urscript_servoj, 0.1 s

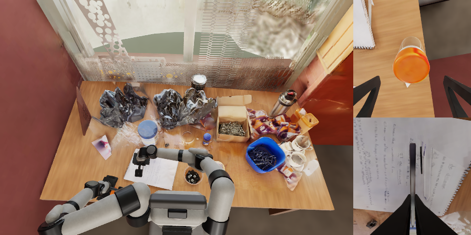R joints -40 -11 -79 -76 -50 -6 -81, 306 226 86, 1 1 -100, 6 100 1, 5. L joints -70 113 -109 -122 -27 -4 -38, 120 381 149, 0 1 -100, -98 21 0, 89. Camera -97 -5 1335, 51 2 -86, 3 -100 -1
servoj([-0.7021, -0.1847, -1.3848, -1.3290, -0.8805, -0.1008, -1.4072]) # right
rq_move(240) # right
servoj([-1.2145, 1.9694, -1.9094, -2.1316, -0.4797, -0.0698, -0.6606]) # left
rq_move(3) # left

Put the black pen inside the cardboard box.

servoj([-0.7545, -0.0467, -1.3648, -1.4763, -0.8455, -0.0278, -1.4244]) # right
rq_move(255) # right
